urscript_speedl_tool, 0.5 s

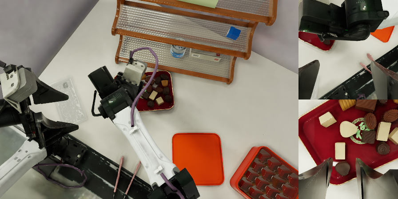R -71 685 215, 22 79 57, 92 2 -39, 38. L -193 442 96, 84 44 32, 46 -24 -86, 86. Camera 761, 0 96 27, 100 0 0

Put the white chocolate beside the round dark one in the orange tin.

speedl(in_tool([-0.010, -0.020, 0.017, 0.01, 0.00, 0.00]), a=5) # right
rq_move(144) # right
speedl(in_tool([0.000, 0.000, 0.000, 0.00, 0.00, 0.00]), a=5) # left
rq_move(0) # left
